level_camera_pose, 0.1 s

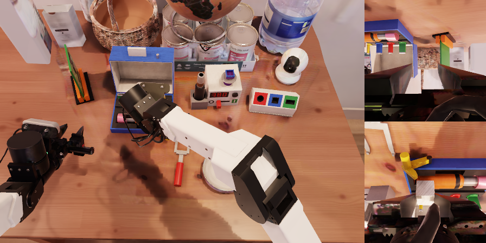R -58 716 430, 2 80 60, -100 0 3, 30. L -273 666 353, 14 48 87, -99 0 16, 41. Camera 778, 1 87 49, 100 -1 0
R485679357502580560400500503030 L432667338514548587401500516041

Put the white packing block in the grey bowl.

R488670356501579561400501502019 L436668343513548587401500514040
